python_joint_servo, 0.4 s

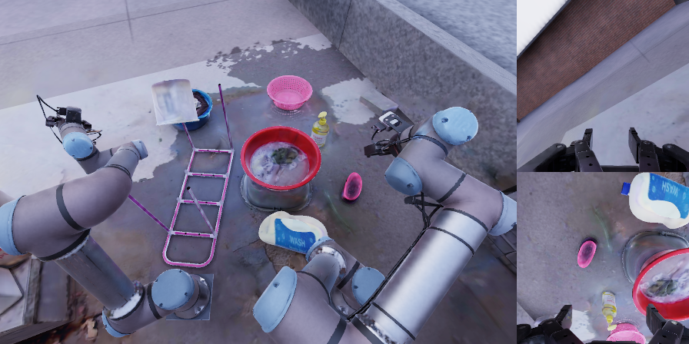R joints 46 -126 111 -94 -71 -41, 375 -365 574, 46 1 -89, -2 100 0, 88. L joints 114 -67 101 -197 -73 -144, 609 816 525, 71 64 -28, 38 -69 -62, 48. Camera -109 18 1215, 54 2 -84, 0 -100 -3
right.servo_j([0.797, -2.202, 1.939, -1.649, -1.240, -0.724])
right.gripper.move(0.088)
left.servo_j([1.994, -1.168, 1.762, -3.445, -1.279, -2.516])
left.gripper.move(0.048)

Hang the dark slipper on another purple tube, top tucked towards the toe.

left.servo_j([2.297, -1.217, 1.603, -3.211, -1.803, -2.483])
